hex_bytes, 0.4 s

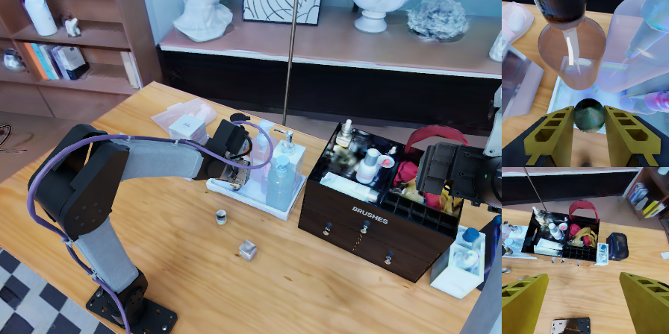R 304 314 272, 32 71 62, 92 -7 -39, 93. L -41 615 577, 20 75 63, 96 -1 -29, 35. Camera 705, 0 72 69, 100 0 0

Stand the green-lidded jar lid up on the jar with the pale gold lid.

8008008008008008000007DE8098297F67EE807FFF
